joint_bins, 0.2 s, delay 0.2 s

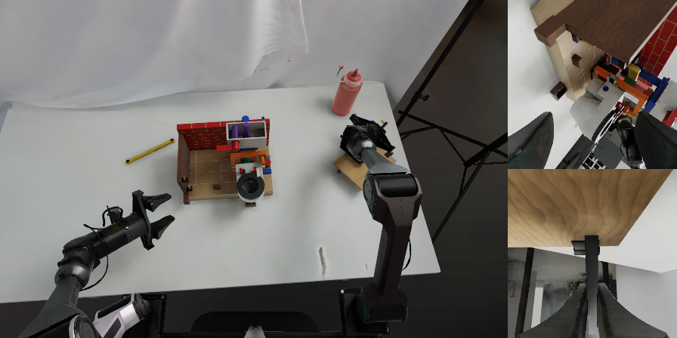R joints 4 132 -87 -77 42 -69, 529 -428 67, 48 -63 -61, 79 62 -1, 7. L joints 26 72 -19 -82 58 15, 249 217 164, 60 -64 -48, 61 -1 79, 61. Camera -7 -10 940, 42 0 -91, -3 -100 -1

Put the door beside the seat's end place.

128 128 128 128 128 128 0 128 128 128 128 128 128 158
